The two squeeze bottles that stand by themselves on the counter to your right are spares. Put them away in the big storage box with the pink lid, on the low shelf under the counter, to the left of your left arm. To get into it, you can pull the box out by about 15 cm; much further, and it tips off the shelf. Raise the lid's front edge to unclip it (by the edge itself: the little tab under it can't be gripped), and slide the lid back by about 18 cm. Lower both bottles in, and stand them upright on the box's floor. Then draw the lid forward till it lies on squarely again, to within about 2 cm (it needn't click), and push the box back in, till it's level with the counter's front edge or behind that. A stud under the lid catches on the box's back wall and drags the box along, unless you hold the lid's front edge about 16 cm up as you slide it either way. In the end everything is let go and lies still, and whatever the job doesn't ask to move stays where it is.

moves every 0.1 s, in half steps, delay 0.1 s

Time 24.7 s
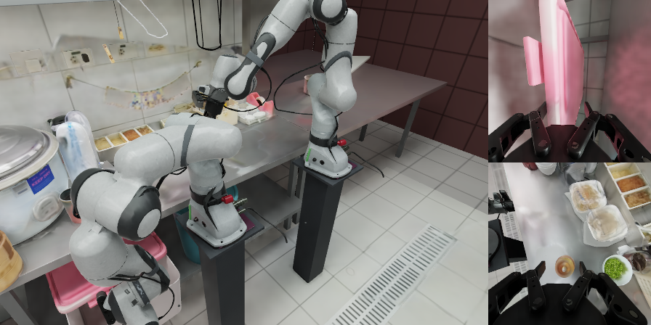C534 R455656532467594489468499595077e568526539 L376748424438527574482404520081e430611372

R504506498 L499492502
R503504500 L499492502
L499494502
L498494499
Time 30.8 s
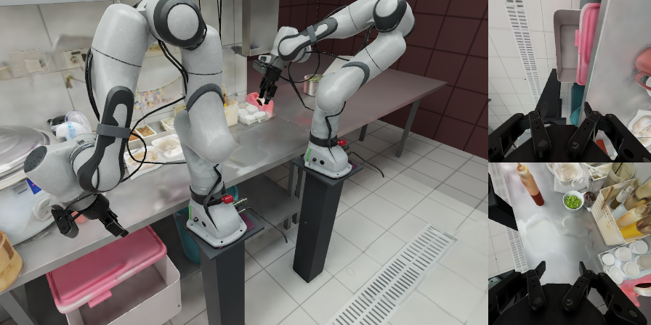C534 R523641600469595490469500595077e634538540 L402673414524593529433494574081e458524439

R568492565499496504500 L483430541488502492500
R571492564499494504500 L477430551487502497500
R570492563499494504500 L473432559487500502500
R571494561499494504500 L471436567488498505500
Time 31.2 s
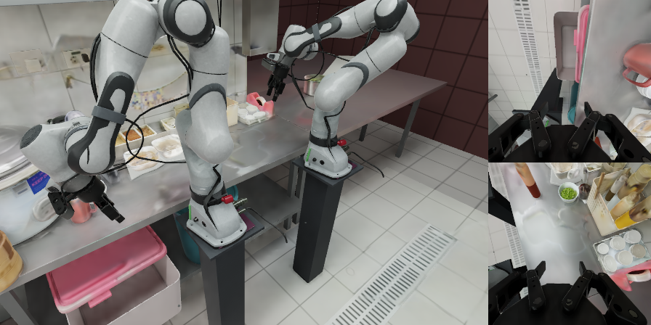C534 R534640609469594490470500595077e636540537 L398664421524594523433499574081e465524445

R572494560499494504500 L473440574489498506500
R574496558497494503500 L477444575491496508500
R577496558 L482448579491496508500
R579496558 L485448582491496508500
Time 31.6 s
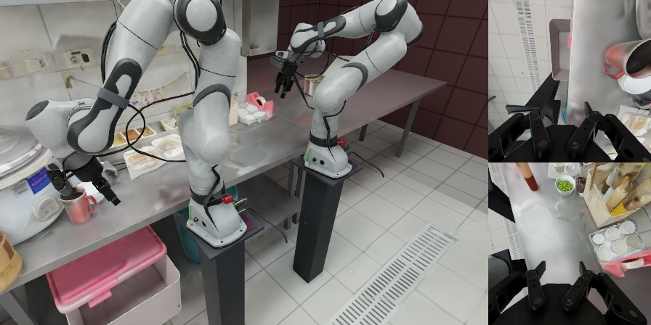C534 R545640618468594490469500595077e637541536 L392657433519596519431499572081e473524452

R578498557 L487450582491496508500
R581500557 L493452584491496508500
R582500558 L499456587490496505500
R582500555 L503458585490496505500
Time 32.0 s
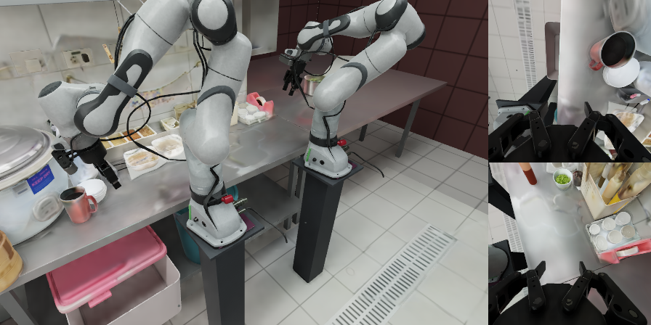C534 R556639626467594490469500595077e638541536 L389651445514598515429499570081e482526457

R585500555 L512462587492496503500
R586500553 L519466588495496503500
R585500552 L523468586496496502500
R585502552 L532474586496496502500
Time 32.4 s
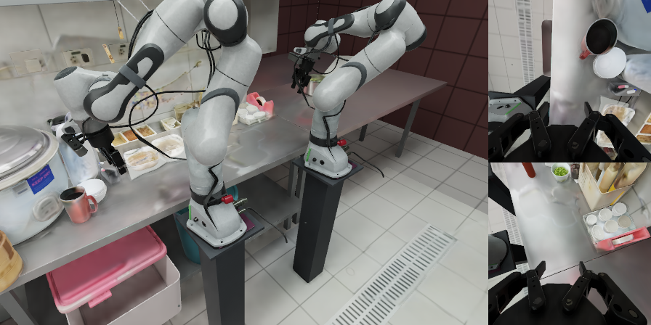C534 R569639634467594490470500595077e638542536 L390647459511599513427499568081e491529461

R585502552 L537476585494496500500
R583502551 L541480583494496500500
R583500554 L547480583494496500500
R581500557 L550480583494496500500
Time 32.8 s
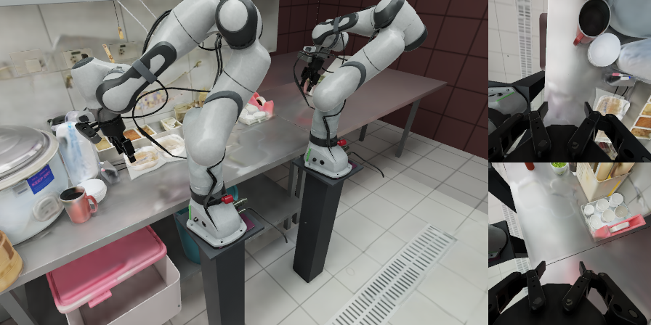C534 R582639640467594490470500595077e639542538 L395645472509599512425499566081e500532462

R578500557500494500500 L550482580494496500500
R578500557500494500500 L554482578493496502500
R579500555500494500500 L555484577493496502500
R579500555500494500500 L557484575495496503500
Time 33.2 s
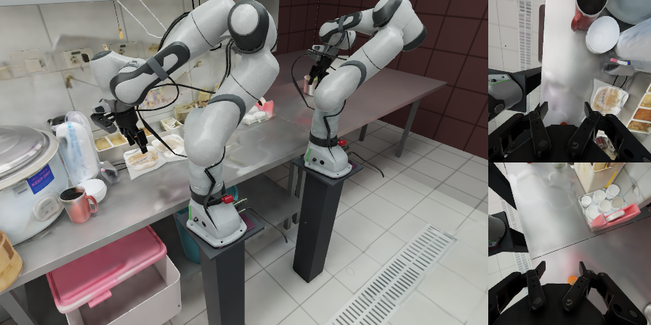C534 R594639648467594491470499596077e639542541 L402643485508599511423499564081e510537462

R581500557499494502500 L561484574495494503500
R581500557499492502500 L563484573493494502500
R581500557499492502500 L565486569493496502500
R579500558500492500500 L567486569493496502500
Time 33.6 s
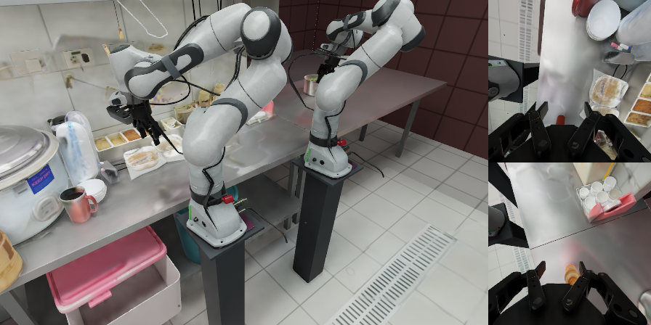C534 R607639655467594490470499595077e640543546 L411642496506599509421499562081e519543459

R581500559500494500500 L570488569493496502500
R578498557499494502500e522532554 L569488567494496500500
R553498543499494502500e520528544 L572488567494496500500
R525500529499494504500 L573486568494496500500
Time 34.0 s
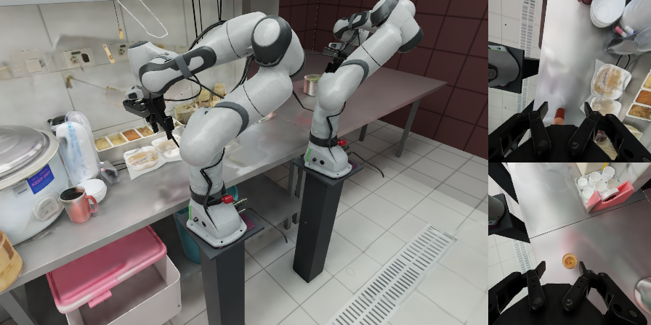C534 R619639661469595490471500596077e642545551 L421641506504600508419499559080e526548455

R504502520500492506500 L575486570494498500500
R495504515500492506500 L577486570
R495504512500494506500 L579486571
R494504510500494506500 L579488568
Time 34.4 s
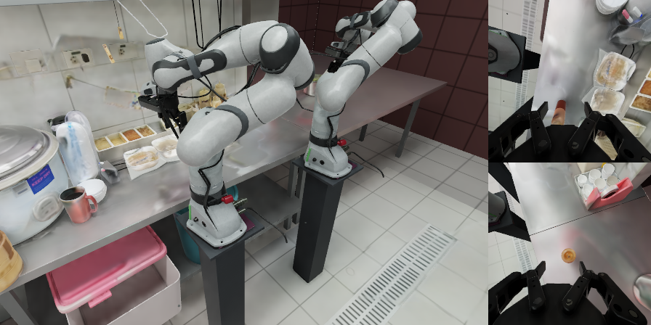C534 R621638662469595490470500595077e643547553 L431641515504600508418498558080e531553451

R495504509500494506500 L581490568
R496504507 L581490568
R499502504 L580492564e520526496
L560492550e514522502
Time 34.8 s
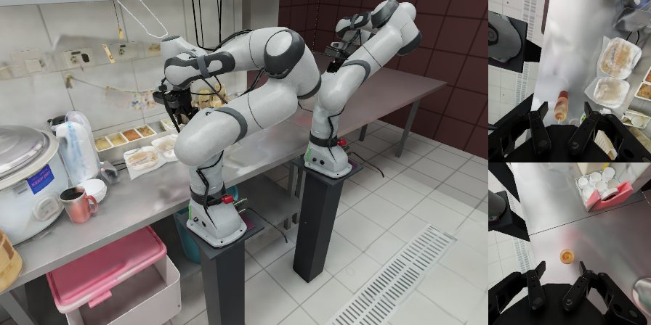C534 R620639664467594489467500594077e644548554 L442640524504600508418498558080e534557447

L553492543
L547494538
L546494535
L543494532494502498500
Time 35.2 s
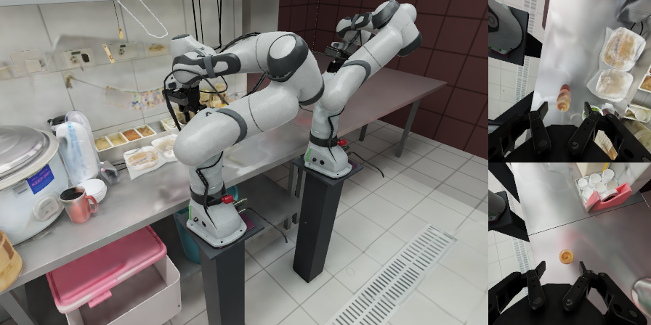C534 R620639664466594489467499594077e644549554 L448640528503600508418498558080e536559445

L539494528494502498500
L536494526494502498500
L532496525
L532496525
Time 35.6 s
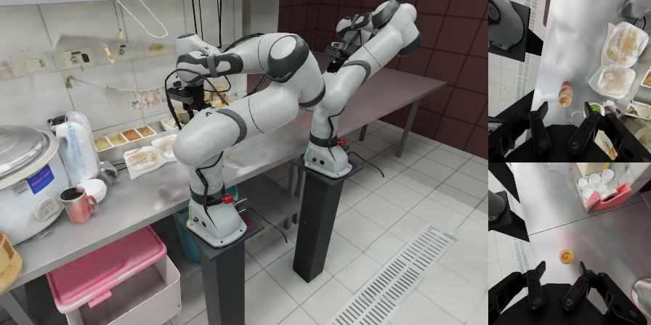C534 R620639664466594489467499594077e644549554 L451640531503600507418498557080e537559444

L533496523
L531496522
L527496518
L521496515
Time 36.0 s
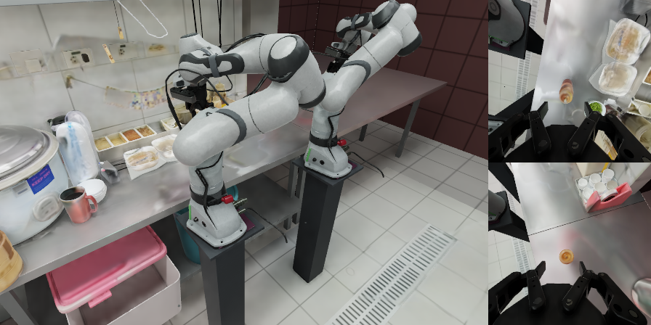C534 R620639664466594489467499594077e644549554 L453640532503600507418498557080e537560444

L518496513
L516496512
L516496512
L516496512
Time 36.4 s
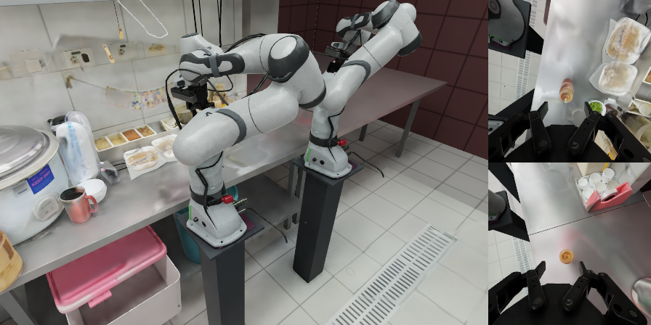C534 R620639664467594489467499594077e644548554 L454640533503600507418499558080e537560444

L512496510
L505496507
L497498503
L494498500
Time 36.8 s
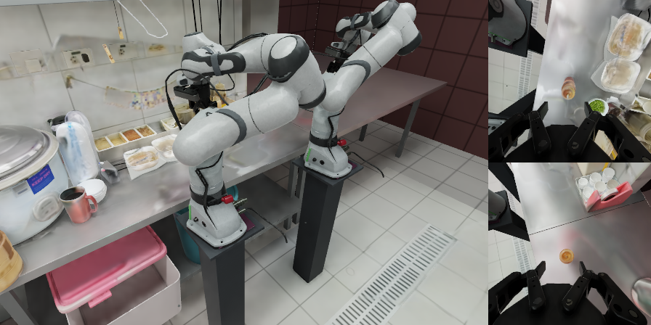C534 R620639664467594489467500594077e644548554 L456639534504600506419500558080e537560445

L494500498
hold
hold
hold
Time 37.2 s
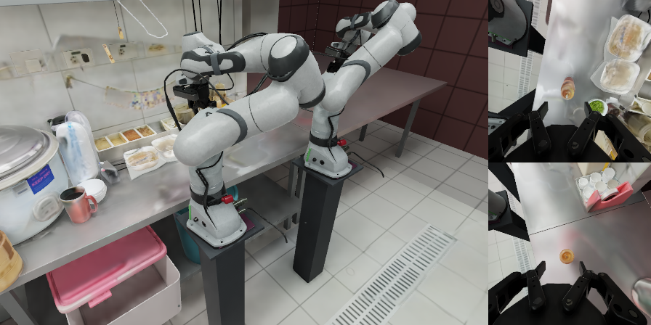C534 R620639663467594489467500594077e644548554 L455639534504600505418500558080e537560446

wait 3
R492528503 L498530496
R485558505 L495558496
R486556507 L494556498
R483576514 L489572501
R479586519 L483580504507500501500
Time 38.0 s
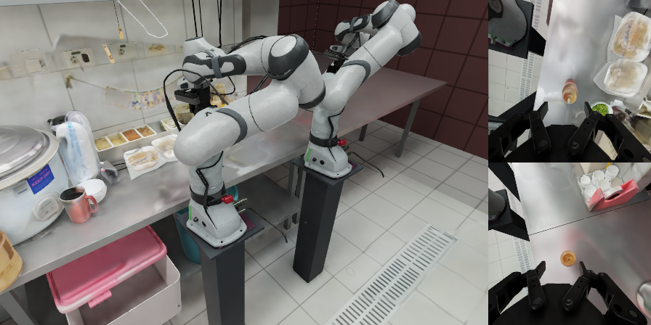C534 R619645662468594488466501594077e644549555 L456646533504600502419502559080e537560447

R482570521 L483566504507500501500
R479564519 L486558504507498501500
R480556517 L489548506507498501500
R484546515502506501500 L491538508508498499500
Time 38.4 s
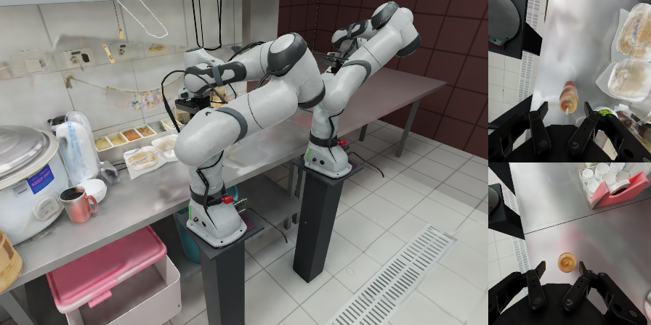C534 R616653662468594487465501594077e645550557 L456655533504600502419502559080e537560450

R487538515502506501500 L491530508507498501500
R490528518503506500460 L489520506507498501460
R494520519503504500460 L489512506507498501460
R494516519503504500460 L489508506507498501460
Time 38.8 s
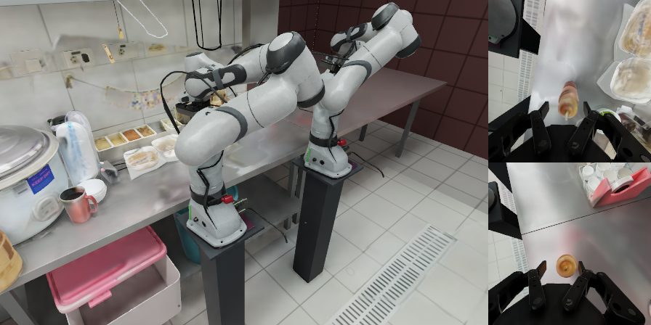C534 R615656662468594487466501594068e646551558 L456657533505600502419503559072e537560451

R496516517502504501460 L489508506507498501460
R496516517502504501460 L489508506507498501460
R497516516502504501460 L489508506507498501460
R497516516502504501460 L490506505507498501460
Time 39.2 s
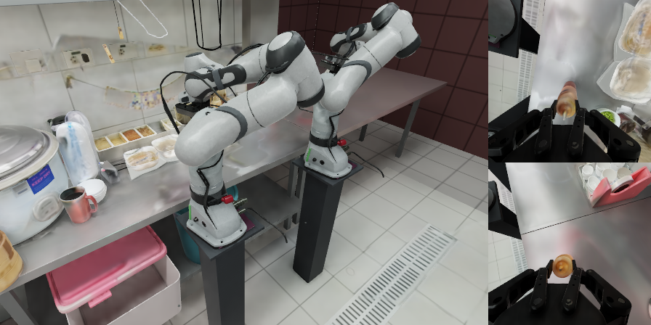C534 R615656662468594488466501594045e646551558 L456658534505600503419502559041e536560451

R497514516502502501460 L490506502504498501460
R498514514 L490506499504498501460
R498514514 L491506498
R500514513 L491506498
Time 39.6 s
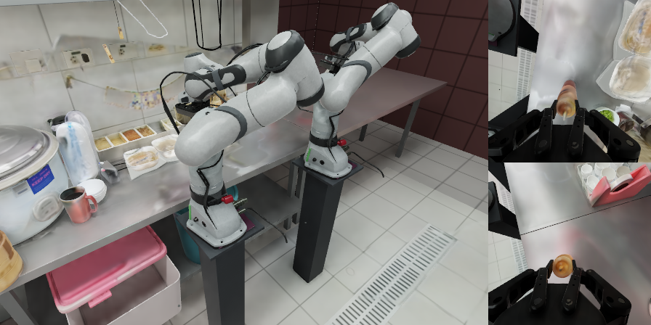C534 R615656663468594488467501594044e646551559 L456658534505600504419502559041e536559450

R498514511 L491506498
R498514511 L491506498
R498490511 L493476481
R498464511 L496446465
R499440510e503496484 L501426440
R498416509e498490477 L511410420
R497422503 L515432434
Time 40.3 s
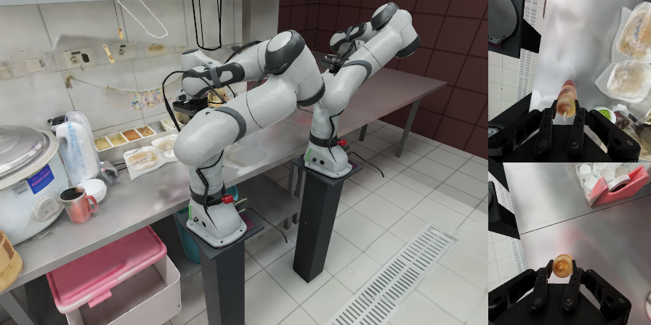C534 R615653664469594489467500594044e646551558 L455651529507600506419502559041e536559446

R500440497 L514456454
R499460492 L509476471498498506490
R498472490 L504484480498498506490
R495476493 L502484483496496505490
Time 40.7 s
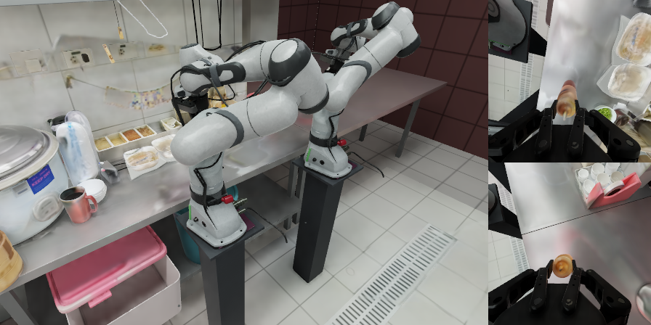C534 R616648664469595489467500594044e645551557 L456647525506600506420501560041e538562438

R493482496 L502486489
R494490498 L504490493
R496496499 L503494497
hold
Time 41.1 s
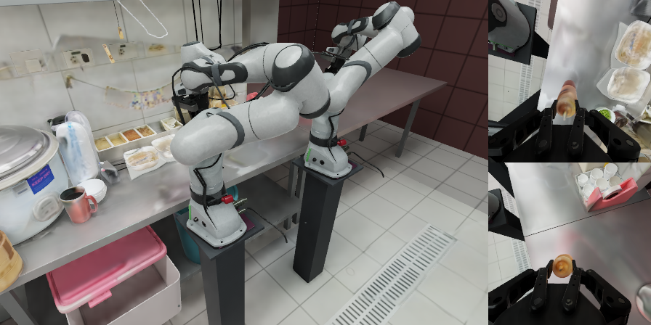C534 R615645664468594489467500594044e645550556 L456645523504600505419500558041e539564437

hold
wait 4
L492500501e495492506
L467496495501494498490e492482522
L427492484501486498490e484470547
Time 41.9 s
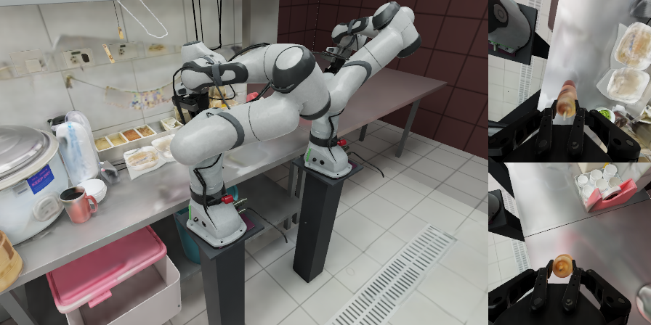C534 R615645664467594489467500594044e646550556 L455645523503600505418500558041e539564438

L379488469504476498490e472452579
L335486450504468498490e455434607
L300486422506462500490e433418627
L282490388506456500490e409406636
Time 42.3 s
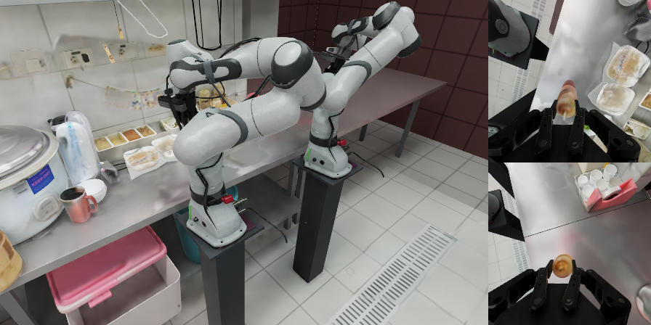C534 R615645664467594489467500594044e646550556 L436642515501600506410498544041e535559448

L279496352506452500490e386398632
L290504315504450498490e364396620
L311512281504448498490e347398603
L374514340504466498490e380422565
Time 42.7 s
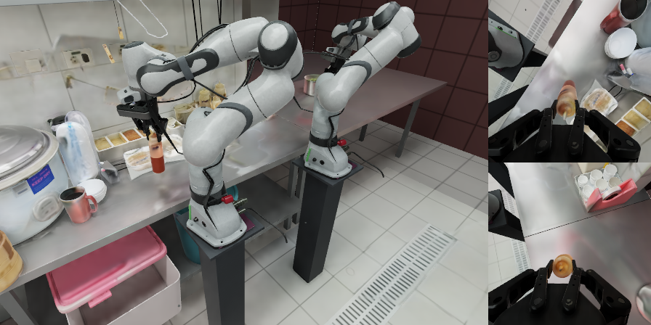C534 R615645664467594489467500594044e646550556 L404640487499600507401497517041e523549465

L398518324504464498490e374428547
L418522302501462498490e372434529
L433526260499456502490e363436521
L458534239500454500490e355438509
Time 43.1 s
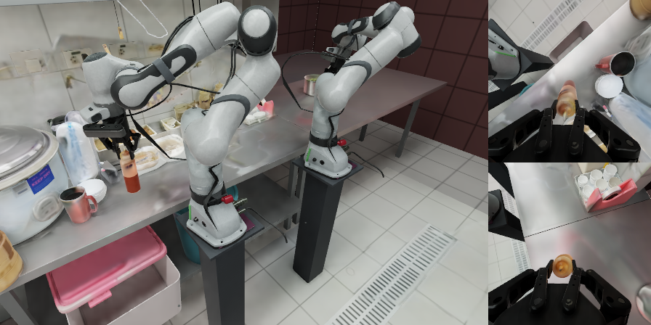C534 R615645664467594489467500594044e646550556 L392643456498600507400499494041e505539473

L489540250501456498490e361442493
L514542279501462498490e376450478
L524538320500470500490e399460470
L526532363500478500490e424470469
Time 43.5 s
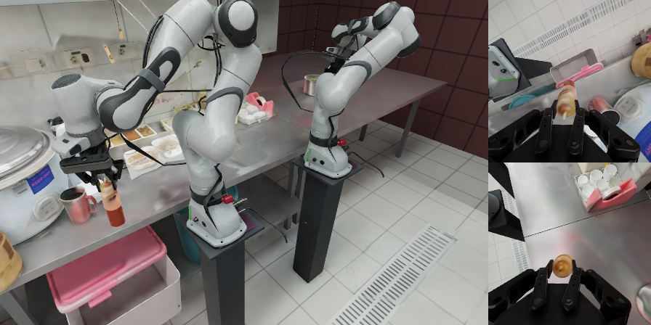C534 R615645664467594489467500594044e646550556 L393647423499600507404501473041e490533474

L516522411499488502490e449480477
L502512452e471488485
L491504477
L486500488
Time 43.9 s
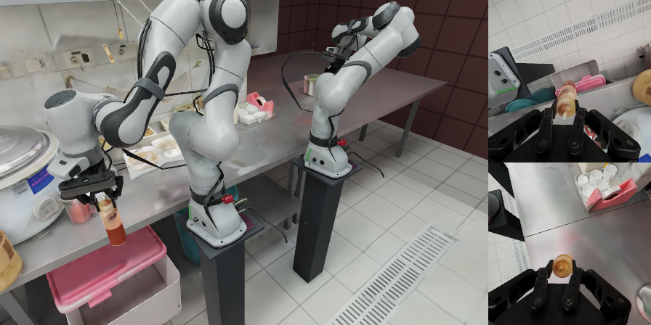C534 R615645664467594489467500594044e646550556 L398651410499600508407502464041e482529471

L486498488496504505490
L486498488496504505490
L488498492
L491500495
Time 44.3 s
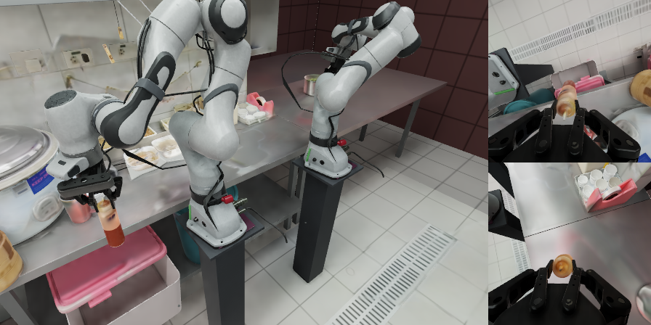C534 R615645664467594489467500594044e646550556 L397651409498600507406500465041e482529471

L494500498
hold
hold
hold
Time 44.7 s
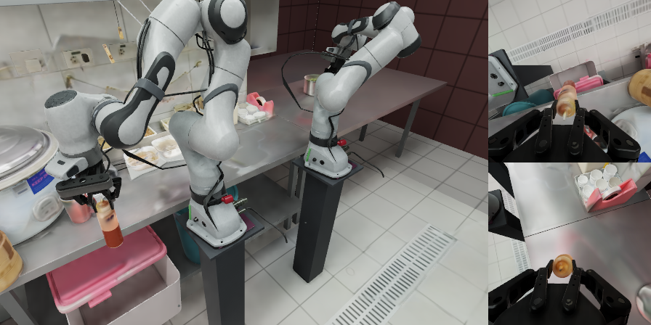C534 R615645664467594489467500594044e646550556 L397651408498600506406500466041e481529471

hold
hold
hold
hold
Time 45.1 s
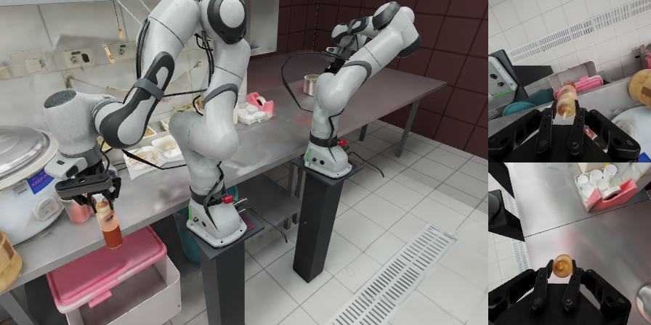C534 R615645664467594489467500594044e646550556 L396651408498600506406500466041e481529470

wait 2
R476502485 L494528498
R451500471 L485558493
R430500458 L481582489
R417494449 L481600489
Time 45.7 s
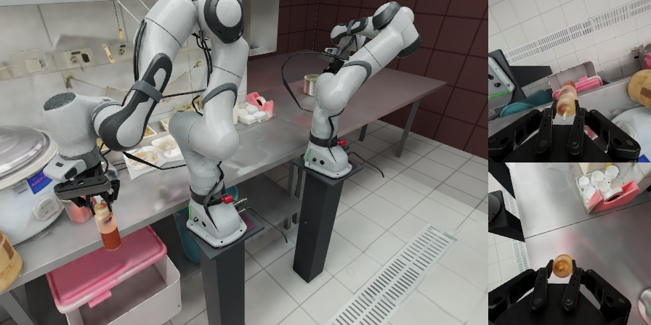C534 R612646662467594488466501594044e645550556 L395653407497600505406499466041e478528468

R415494442 L482608487
R419494441 L484608488
R421496442503506500490 L482608487
R421496442503506500490 L479606487
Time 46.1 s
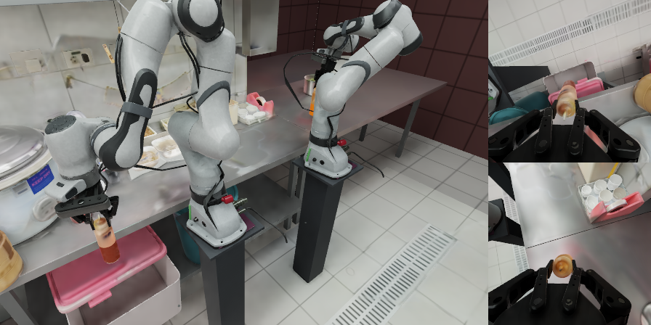C534 R598646654468594487465501594044e643547551 L392669405497600506406499465041e464525453

R419496443503506500490 L476602485
R419496443 L472602486
R417496444e499494462 L469604487
R418496445e499496465 L469604489
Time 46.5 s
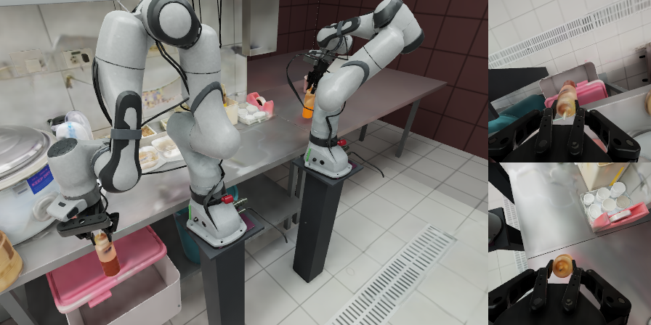C534 R586646646468594487466501594044e642545547 L389683402497600505406499466041e451527435

R417496446 L471606491
R414494447 L472608489
R415492448505504504490 L475608492
R414490447503504505490 L476608498
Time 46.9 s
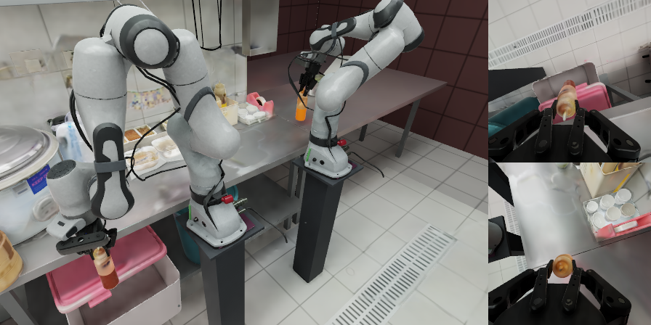C534 R576646640470594487466502594044e641544545 L386695399497600506406499466041e441533419

R415488445503504505490 L477608499
R415488445503504505490 L480606499
R414486444503504505490 L483606498
R412486443505504507490 L487606497
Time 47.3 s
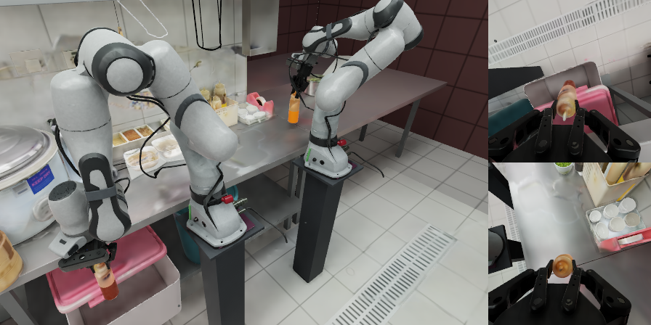C534 R562647631470595487466502594044e639542543 L382712398497600508406500465041e427545408

R415486442505504507490 L490604499
R416486441505506507490 L493606499
R418486439502506507490 L496606502
R418486439502504507490 L496604502
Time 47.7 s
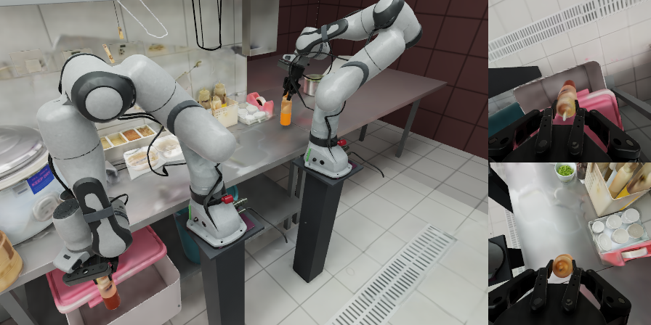C534 R551647623470595488466502594044e638542543 L381726397497600508406500465041e417558402

R419486438502504507490 L499606502
R415486437502504507490 L499606502
R415486437502504507490 L500604503
R414486434503504505490 L502604501
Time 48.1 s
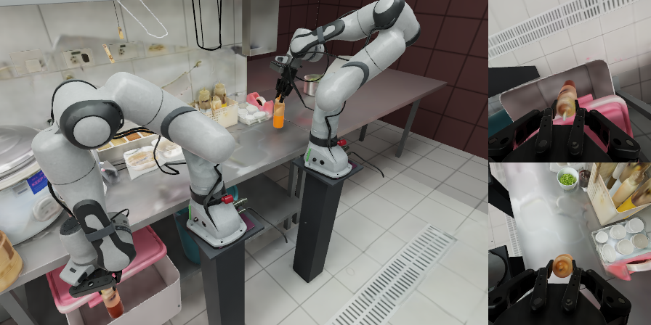C534 R540647615470595488466501594044e637541543 L381741398497600508407501464041e410572399

R416486432503502505490 L502604501
R419486432503502505490 L500602500
R421486429500502506490 L501604498
R421488429500504506490 L501604498
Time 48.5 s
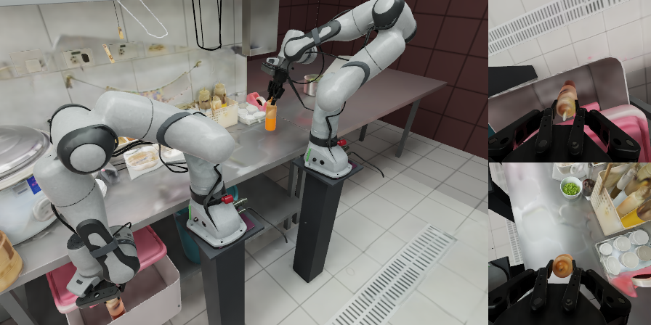C534 R529646605470595488466501594044e636540545 L381756398497600509407501464041e405586397

R424488429500504506490 L501604498
R424488429502504504490 L501592498
R425490427 L503582497496504499490
R428492430 L503570497496504499490
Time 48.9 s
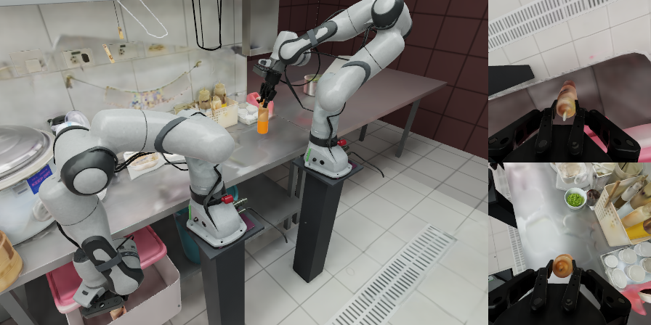C534 R518645595469594488466501594045e634538548 L381770399497600509407501463041e403599396

R428494430 L502554494494504500490
R428496430 L504542495494504500490
R431496433 L504532495493504499490
R430496431 L505522497494504498490
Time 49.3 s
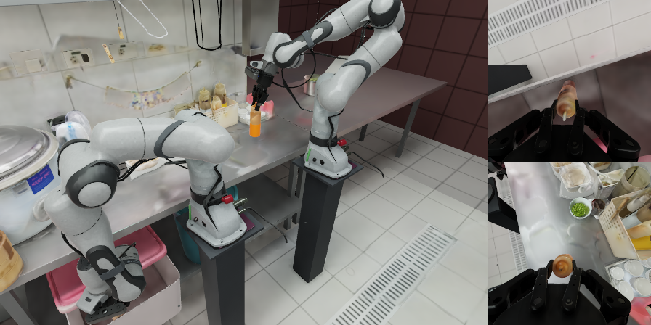C534 R508645585468594488466501594044e629536551 L380777398497600509407500463041e403607396

R430496431 L507514498494506498490
R430496434 L507510498496506499490
R428496433 L510504498496506499526
R427494434 L510502498496506499526
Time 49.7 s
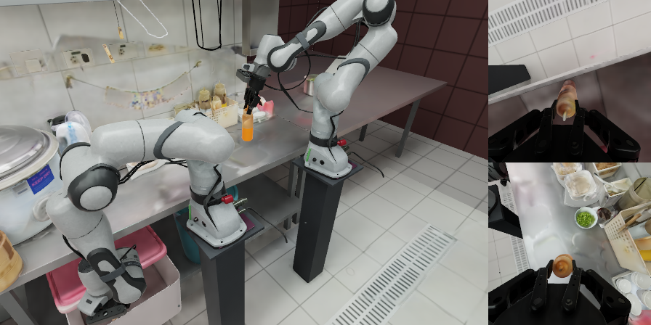C534 R498645574468594488466501594044e622533554 L380779398497600509407500463041e403609396

R427492437 L511502499496506499526
R425492437 L511502499497504497518
R423492439 L513502500497504497509
R425492440 L514502502497504497500
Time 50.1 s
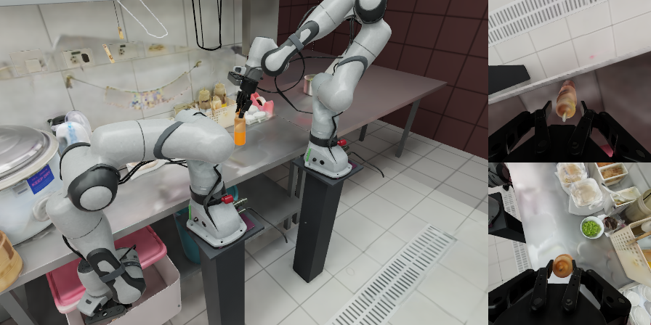C534 R489645564468594488466501594044e613529556 L379779398497600508407500463066e402609396

R423492439 L514474502497504497500
R420494436 L511444502
R422494438 L510420504
R420494436 L511396502
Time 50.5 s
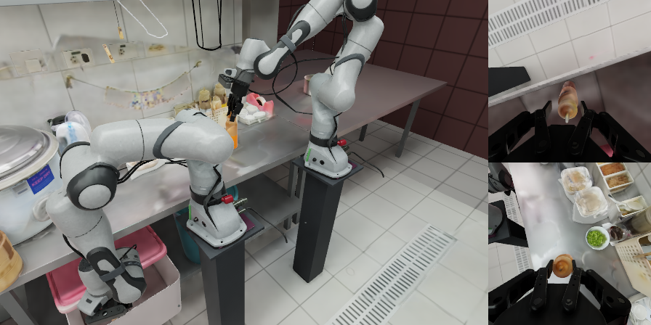C534 R480645555468594488466501594044e603527556 L380778398497600507407499464066e402608397

R420494436 L513382500
R422494438 L516378503
R420494436 L519376506
R419496435 L522376508
